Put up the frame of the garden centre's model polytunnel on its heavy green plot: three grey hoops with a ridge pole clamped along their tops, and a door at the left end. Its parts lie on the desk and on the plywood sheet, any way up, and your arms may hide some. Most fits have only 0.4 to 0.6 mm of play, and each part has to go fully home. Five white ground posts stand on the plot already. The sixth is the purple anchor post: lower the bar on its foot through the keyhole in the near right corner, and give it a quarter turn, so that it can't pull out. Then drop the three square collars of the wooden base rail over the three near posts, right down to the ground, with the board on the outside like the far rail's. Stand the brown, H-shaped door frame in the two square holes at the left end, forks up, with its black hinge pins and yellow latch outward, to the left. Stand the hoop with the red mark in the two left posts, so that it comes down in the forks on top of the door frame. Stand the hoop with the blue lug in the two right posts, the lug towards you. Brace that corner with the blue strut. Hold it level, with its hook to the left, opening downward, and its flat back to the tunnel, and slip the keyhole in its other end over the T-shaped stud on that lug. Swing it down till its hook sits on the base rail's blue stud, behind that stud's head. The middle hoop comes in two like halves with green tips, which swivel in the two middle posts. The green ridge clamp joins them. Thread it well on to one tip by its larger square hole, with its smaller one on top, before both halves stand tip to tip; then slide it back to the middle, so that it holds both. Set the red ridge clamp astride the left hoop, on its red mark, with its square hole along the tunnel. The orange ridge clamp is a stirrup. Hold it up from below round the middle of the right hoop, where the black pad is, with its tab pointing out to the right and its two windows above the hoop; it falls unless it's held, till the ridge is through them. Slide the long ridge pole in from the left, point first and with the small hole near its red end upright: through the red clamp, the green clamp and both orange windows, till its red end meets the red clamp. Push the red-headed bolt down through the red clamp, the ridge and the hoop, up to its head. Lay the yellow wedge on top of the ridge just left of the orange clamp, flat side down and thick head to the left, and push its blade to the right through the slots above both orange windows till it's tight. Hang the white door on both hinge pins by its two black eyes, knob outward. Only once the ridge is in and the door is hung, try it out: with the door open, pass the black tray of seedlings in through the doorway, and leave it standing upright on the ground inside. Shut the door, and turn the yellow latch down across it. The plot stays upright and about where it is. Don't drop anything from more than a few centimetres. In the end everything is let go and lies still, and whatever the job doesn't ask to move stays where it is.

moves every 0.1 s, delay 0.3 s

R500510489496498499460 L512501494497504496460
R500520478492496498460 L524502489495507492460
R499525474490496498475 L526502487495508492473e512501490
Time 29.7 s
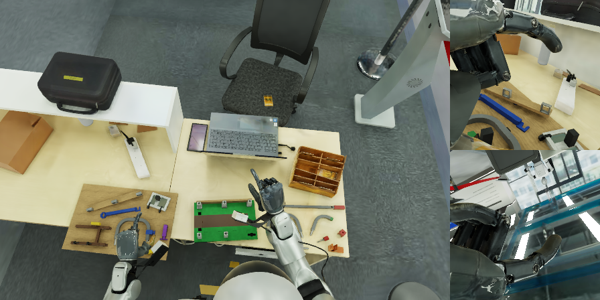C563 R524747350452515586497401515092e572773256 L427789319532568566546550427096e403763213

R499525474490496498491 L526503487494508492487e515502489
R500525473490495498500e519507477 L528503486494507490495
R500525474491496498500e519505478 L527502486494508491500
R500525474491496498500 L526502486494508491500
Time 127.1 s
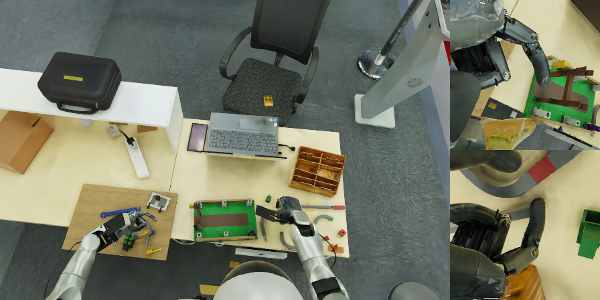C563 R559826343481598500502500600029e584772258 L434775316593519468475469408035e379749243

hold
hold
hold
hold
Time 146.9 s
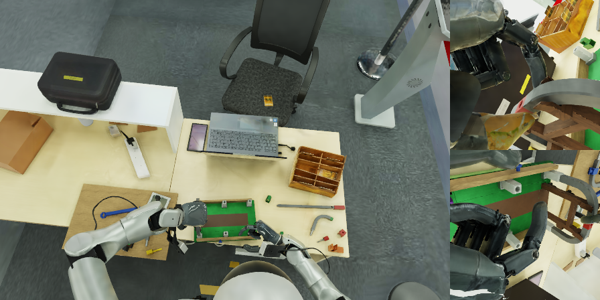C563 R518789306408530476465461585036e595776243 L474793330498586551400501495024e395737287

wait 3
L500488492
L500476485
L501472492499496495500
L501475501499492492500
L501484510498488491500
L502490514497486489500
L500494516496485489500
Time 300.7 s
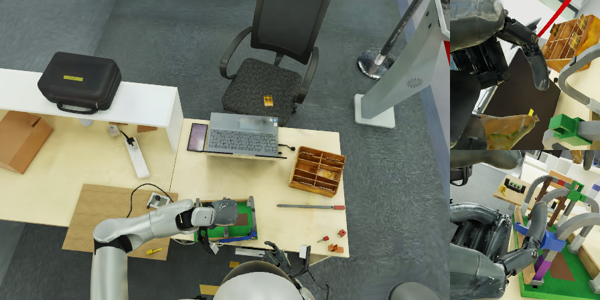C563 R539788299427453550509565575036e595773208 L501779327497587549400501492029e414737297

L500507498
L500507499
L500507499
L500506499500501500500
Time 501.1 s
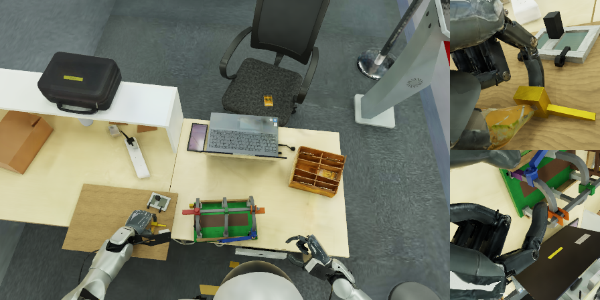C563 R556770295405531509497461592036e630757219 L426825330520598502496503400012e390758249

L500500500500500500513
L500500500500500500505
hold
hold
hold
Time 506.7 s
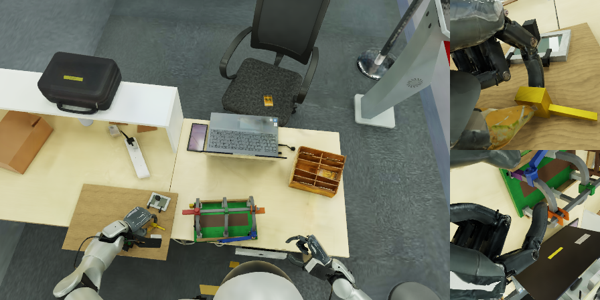C563 R556770295405531509497461592037e630757219 L426825329526597497466506406012e388753260

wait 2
L500477500
L500454499
L495468499
L493493498
L497502498
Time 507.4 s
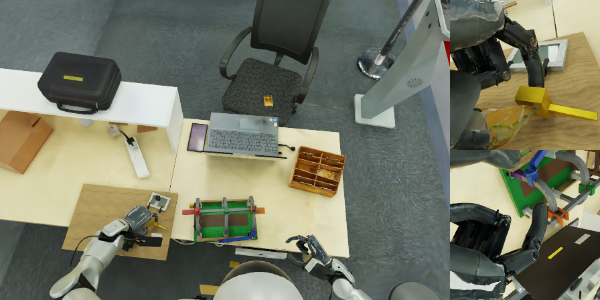C563 R556770295405531509497461592037e630757219 L427818330527596497466506406012e386751259

L499501499
hold
hold
hold
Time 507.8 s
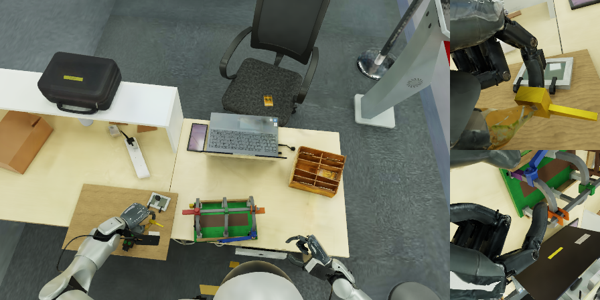C563 R556770295405531509497461592037e630757219 L426813330526597497466507406012e381747257

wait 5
L500501500498494501492
L500503500496487503492
L500503498495485503492
L501503498495485502492
L501507499496490501492
L502510498498495500492
L501510499499497500492
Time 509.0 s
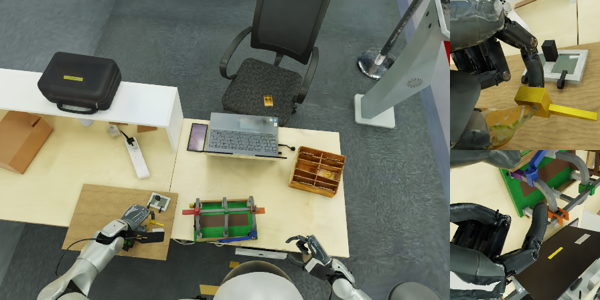C563 R556770295405531509497461592037e630757219 L426814330522597496484500401012e381748255

L501509500
L501507501500498500492
L502505501
L502506501
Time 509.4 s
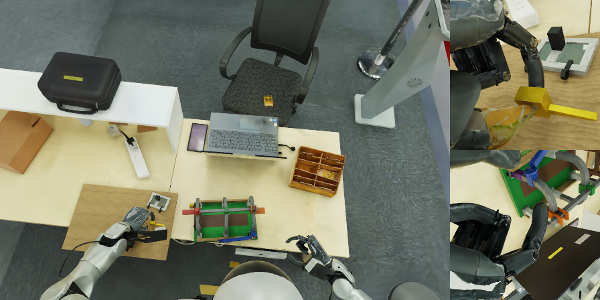C563 R556770295405531509497461592037e630757219 L425818329522597495492497400012e382750254

L502506500500499500492
L502505500
L501503501
hold
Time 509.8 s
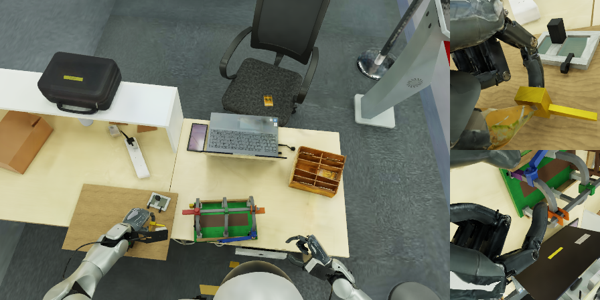C563 R556770295405531509497461592037e630757219 L425820329522598495494496400012e383751254

hold
hold
hold
hold
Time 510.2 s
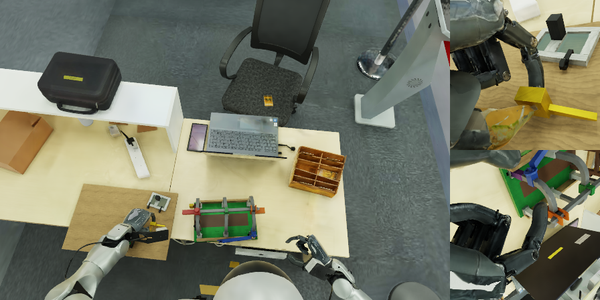C563 R556770295405531509497461592037e630757219 L426822329522598495494496400012e384752254

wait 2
L501502500499499500492
L501504500
L500504500
L500504500
L500505500
L501504500
L501504500
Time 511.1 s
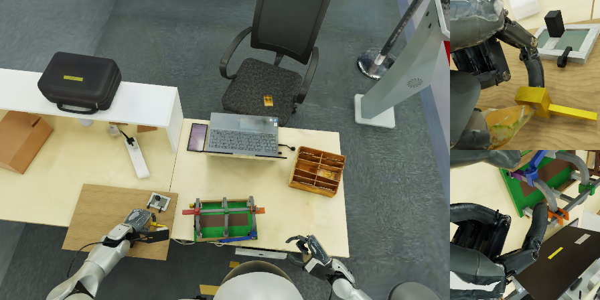C563 R556770295405531509497461592037e630757219 L426823329522597494495495400012e385752255

L501505501
L500504500
L500500500
L500500500
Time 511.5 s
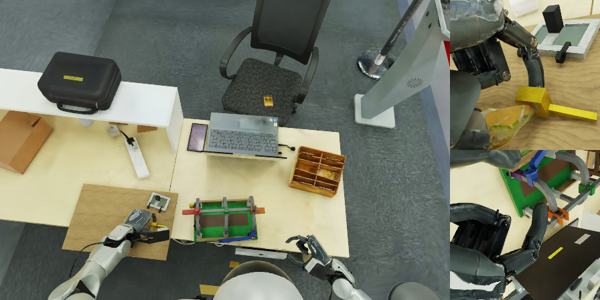C563 R556770295405531509497461592037e630757219 L426825329522597495495496400012e386753255

hold
hold
hold
L499501500500500500522
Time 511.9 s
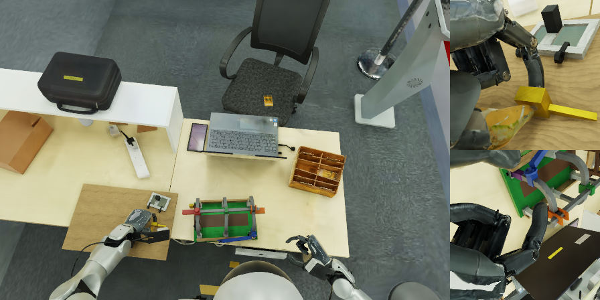C563 R556770295405531509497461592037e630757219 L426825330522597495495496400012e386754255

L500500500500500500522
L500500500500500500513
hold
hold
hold
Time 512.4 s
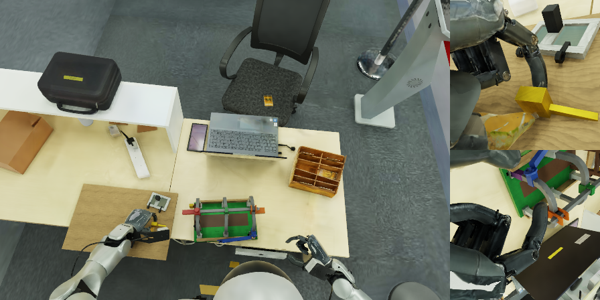C563 R556770295405531509497461592037e630757219 L426825330522597495495496400024e386753255

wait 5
L497488500
L494475501
L490473501502501500500
L490477499504502500500
L494489497508505500500
L496498496512508499500
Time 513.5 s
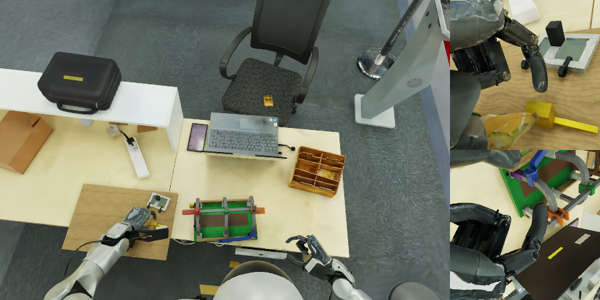C563 R556770295405531509497461592037e630757219 L426819330523597495494497400025e383751255

L497504494512509499500
L498505494512509499500
L500504494512509499500
L500504494512509499500
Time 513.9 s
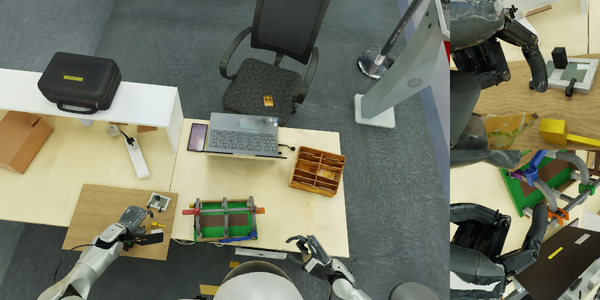C563 R556770295405531509497461592037e630757219 L424814330524597507485511402025e380748252

L499504496507505499500
L500503498
hold
hold
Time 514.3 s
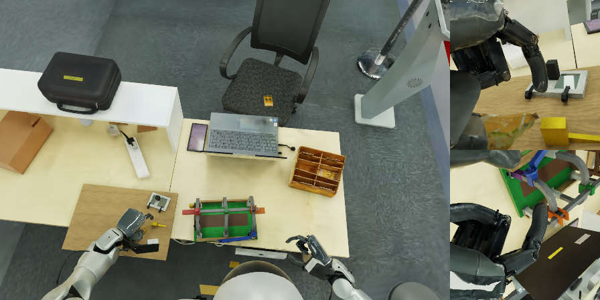C563 R556770295405531509497461592037e630757219 L423814329527594521473529408025e382750251

hold
L500503499
L501505500
L501506500
L502506500
L502503501
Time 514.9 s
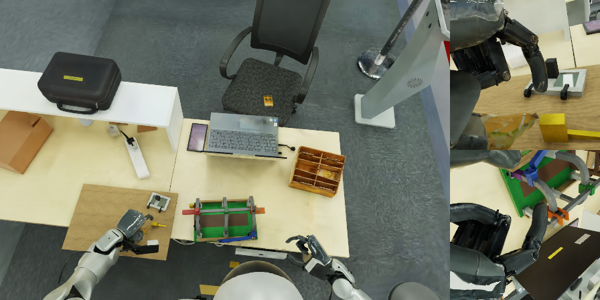C563 R556770295405531509497461592037e630757219 L424815328527594522472529408025e382751251

L502503501500499500500
L501504501
L501505501
L502505501
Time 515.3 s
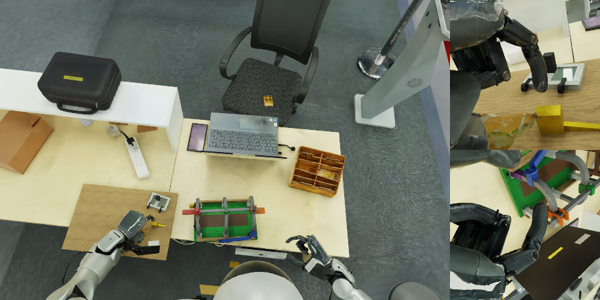C563 R556770295405531509497461592037e630757219 L424818328527594521473529408025e384752251

L502503501
L502503501
L501504502
L502505502
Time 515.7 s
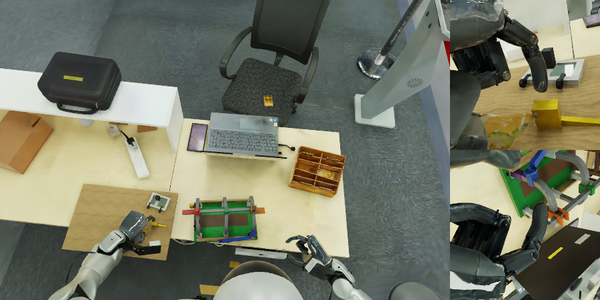C563 R556770295405531509497461592037e630757219 L425820328527594521473529408025e385754252

L502503502e506506498
L502502502e506506498
L502505499
L501505499
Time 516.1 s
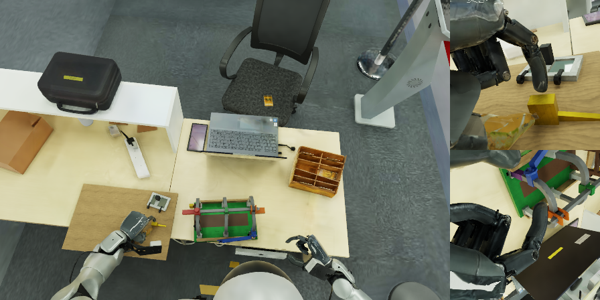C563 R556770295405531509497461592037e630757219 L425821329527594522473529408025e387755252

L501504501
L501503502
L502503502
L501502501
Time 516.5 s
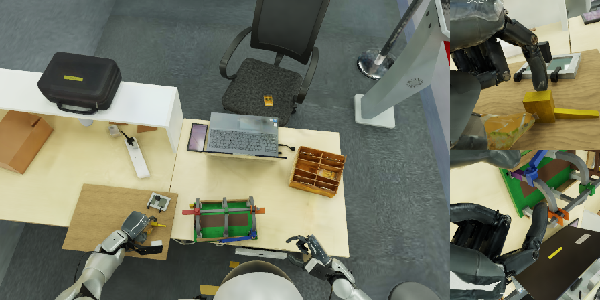C563 R556770295405531509497461592037e630757219 L425823329527594521473529408025e388757252

hold
hold
hold
L500499501500500500473
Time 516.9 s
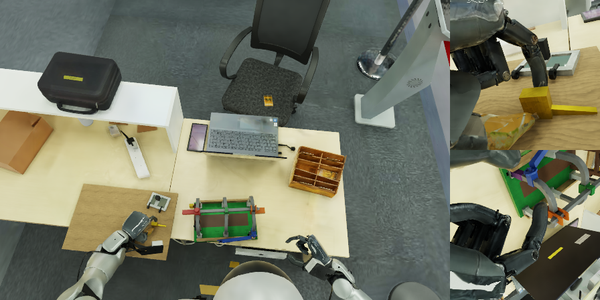C563 R556770295405531509497461592037e630757219 L426824329527594521473529408025e390757252

L500499501500500500473
L500500500500500500491
L500500500500499500491
L500500500500499500491
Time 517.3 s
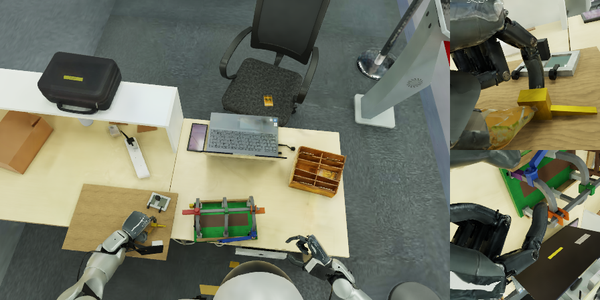C563 R556770295405531509497461592037e630757219 L426824329527594521473529408013e390757253

hold
hold
hold
hold
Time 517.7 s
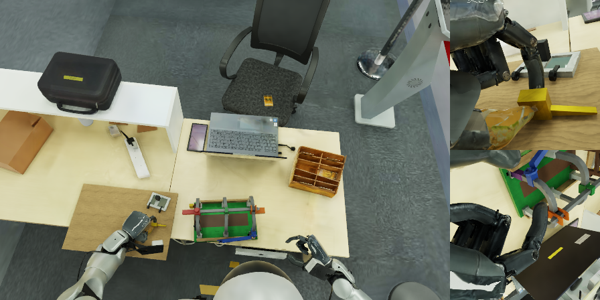C563 R556770295405531509497461592037e630757219 L426824329527594522474529408013e389757252

L500477500
L500454501
L495468500
L494492498
L498501498
hold
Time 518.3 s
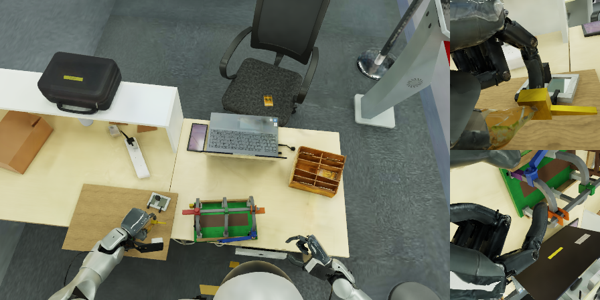C563 R556770295405531509497461592037e630757219 L427813330528593522474530408013e384753250

hold
hold
L512486491
L526470483498499500491
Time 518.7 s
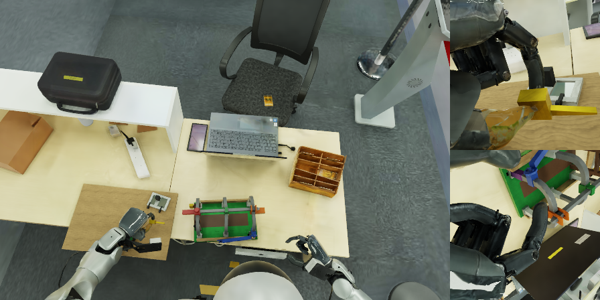C563 R556770295405531509497461592037e630757219 L426812329527594522474529408013e382751249

L531464479
L530465479498499500491
L534467483497498500491
L538468486
L542468490499499500491
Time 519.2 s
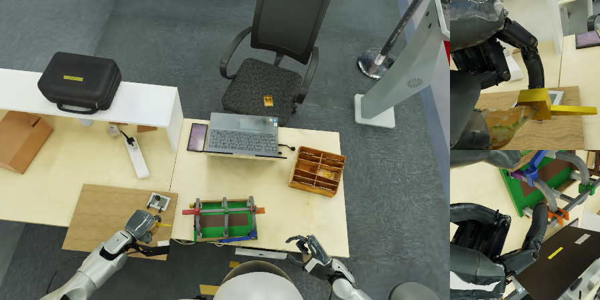C563 R556770295405531509497461592037e630757219 L437800323527594520476527407013e378747246

L544469493498498499491
L542473498
L538477500500499498491
L534480501499499499491e529527508
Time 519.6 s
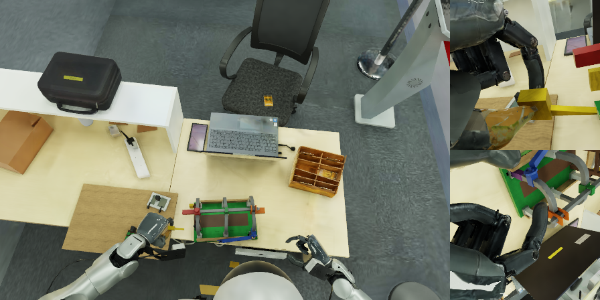C563 R556770295405531509497461592037e630757219 L452788318525595517479522405013e378747246

L536482503499499498491e536530508
L538484505499498498491
L538484505499499498491
L538484508500499498491e547524511
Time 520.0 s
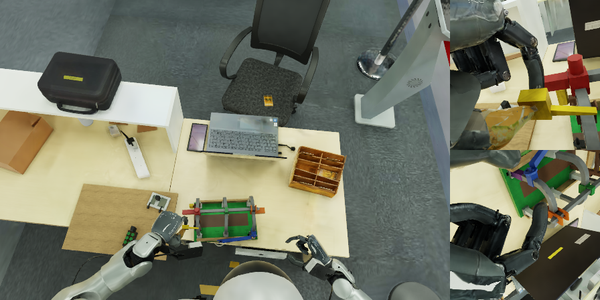C563 R556770295405531509497461592037e630757219 L466781317524596515481519404013e388756251

L538487510499499498491e558528503
L539489509498498497491
L540492509498499497491
L538492513499499498491
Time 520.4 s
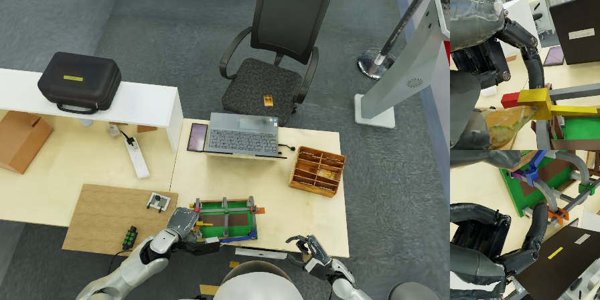C563 R556770295405531509497461592037e630757219 L479776320523596514483518403013e404765255

L536493513499498498491e551505507
L536496515e547502507
L535499516498499498491
L530500516
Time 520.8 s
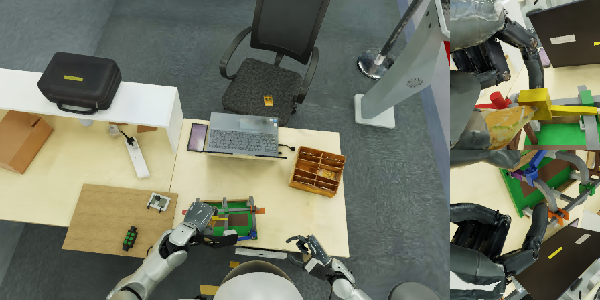C563 R556770295405531509497461592037e630757219 L493775324523597511486515402013e424771258

L521498512
L514502509500500499491e523499497
L512507508e523500492
L513509502
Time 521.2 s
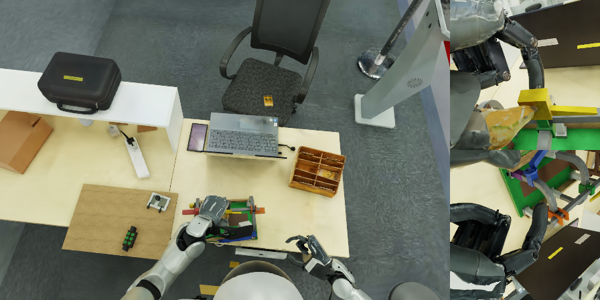C563 R556770295405531509497461592037e630757219 L505776330524597509488513402013e438771261

L509507503
L507505504500499500491
L506503504e511499498
L506502503e511499497
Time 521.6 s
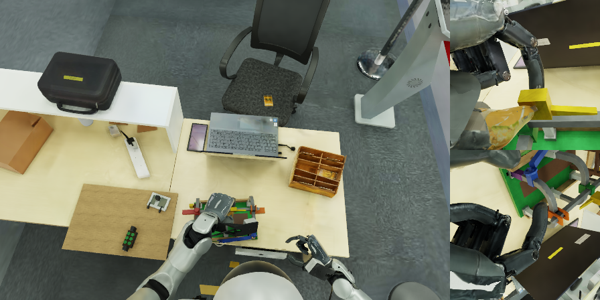C563 R556770295405531509497461592037e630757219 L509779332525597509488512402013e444770260

L506503501
L504503502
L504503503
L504501503
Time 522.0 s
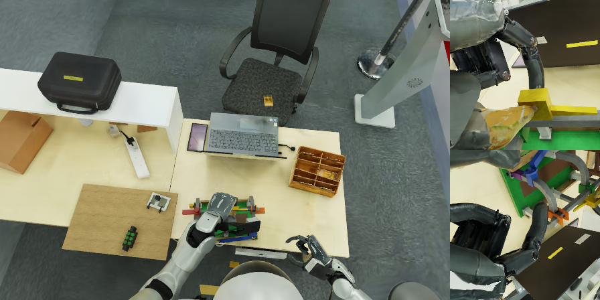C563 R556770295405531509497461592037e630757219 L511780334524597509489513401013e447770260

L503499502
L502498501
L501498501
L501498501
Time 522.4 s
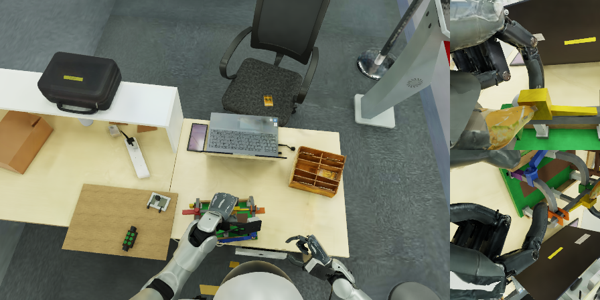C563 R556770295405531509497461592037e630757219 L512782334524597509489512401013e448770260

L501498501
L501498501
L501498501
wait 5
L501502501499500499491
L501504502
L501505502498499499491
L501503501
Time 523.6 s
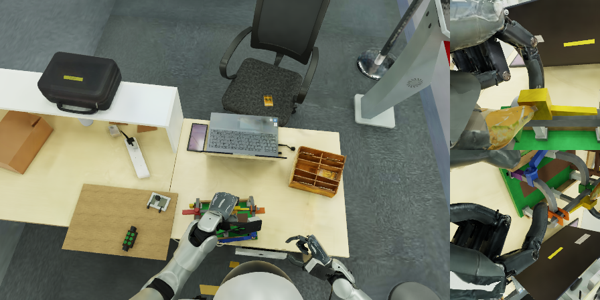C563 R556770295405531509497461592037e630757219 L512782335525596509489512401013e448770260

hold
hold
hold
L501501500
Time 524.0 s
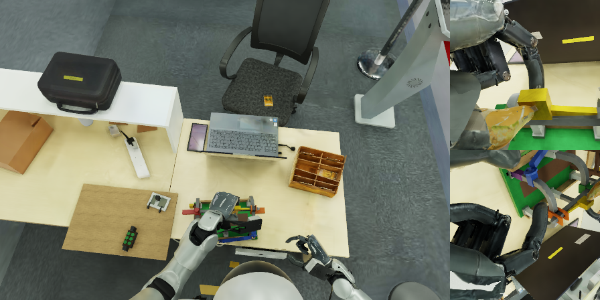C563 R556770295405531509497461592037e630757219 L513783335525596508489511401013e448769260

L503501501
L504500500
L504500500
L504500500
L504500500
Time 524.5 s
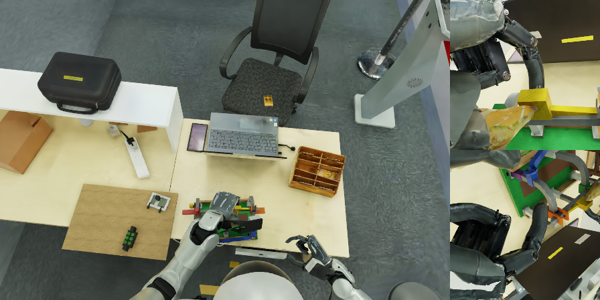C563 R556770295405531509497461592037e630757219 L513783335526596508490511401013e449769260

L505500500
L506500500
L505500500
L504500500
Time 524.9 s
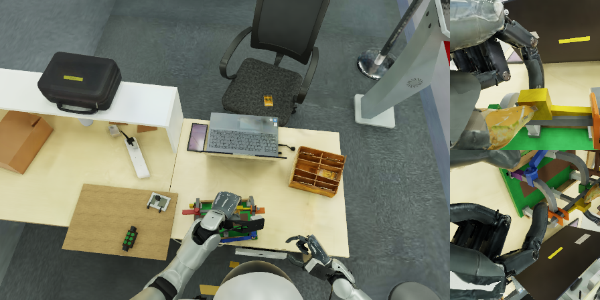C563 R556770295405531509497461592037e630757219 L515783335526596508490511401013e450769261

L505500500
L504500500
L505500500
L505500500
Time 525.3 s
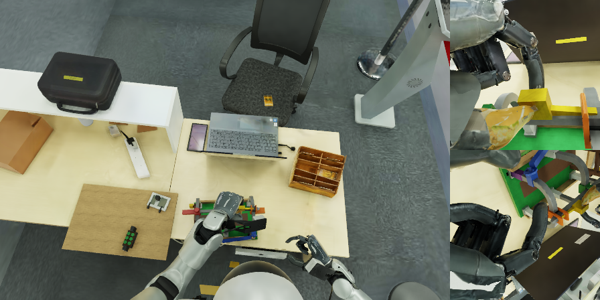C563 R556770295405531509497461592037e630757219 L517783335526596508490511401013e451768261

L504500500
L504500500
L505500500
L505500500
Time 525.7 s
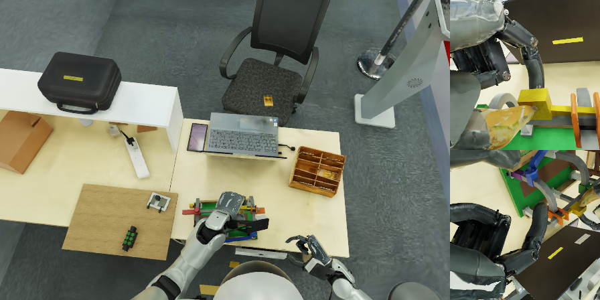C563 R556770295405531509497461592037e630757219 L519783335526596508490511401013e453768261

L505500500
L505500500
L500500500
L500500500
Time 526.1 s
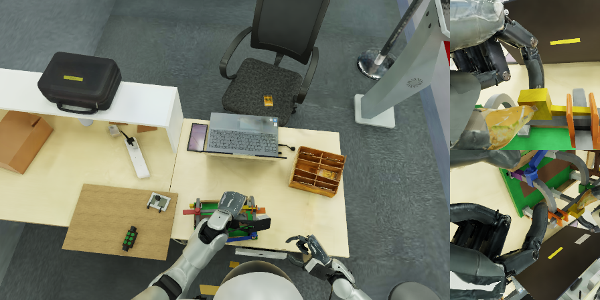C563 R556770295405531509497461592037e630757219 L520783336526596508490511401013e454767262

hold
hold
hold
hold
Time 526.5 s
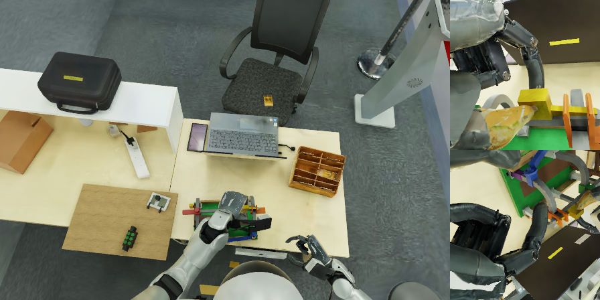C563 R556770295405531509497461592037e630757219 L521783336525596508490511401013e454767262

L502500500
L502500500
L502500500
L500500500
hold
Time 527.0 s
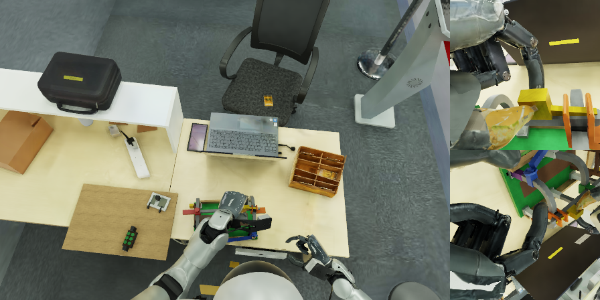C563 R556770295405531509497461592037e630757219 L521783336525596508490511401013e454767262

L499500499
hold
hold
hold
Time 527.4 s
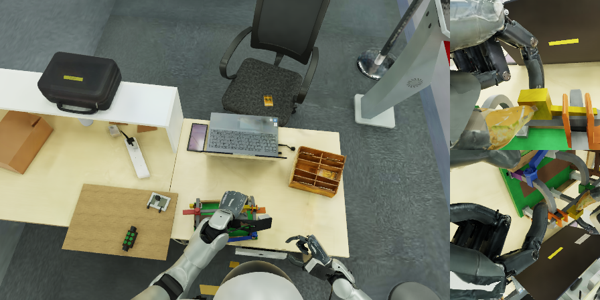C563 R556770295405531509497461592037e630757219 L521783336525596508490511401013e454767262

L500500499500500500521
L500500500500500500521
L500500500500500500513
hold
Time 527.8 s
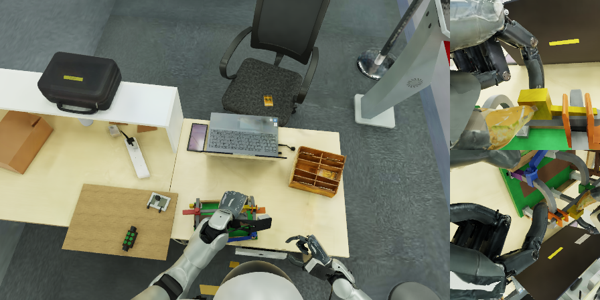C563 R556770295405531509497461592037e630757219 L521783336526596508490511401014e454767262

hold
hold
hold
hold
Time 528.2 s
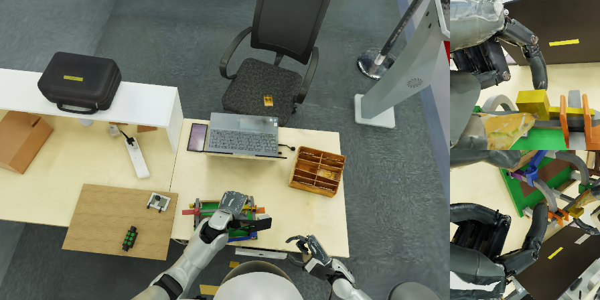C563 R556770295405531509497461592037e630757219 L521783336526596508490511401025e454767262

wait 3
L491492500
L481484500
L477485501502500499472
L479488500503501498472
L489499498507503496500
L497507497511504493500
L498516496507503496500
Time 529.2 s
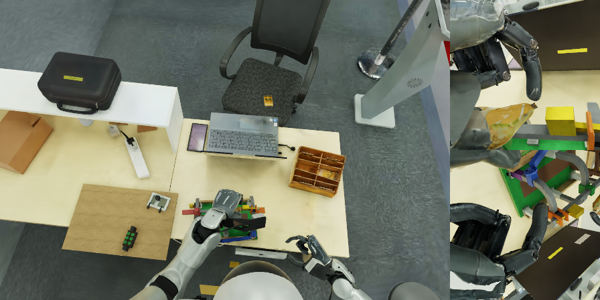C563 R556770295405531509497461592037e630757219 L515777336528596510489513401004e450768262

L497518497503501500500
L499513498502501500500
L500510499
L499508500501500500500
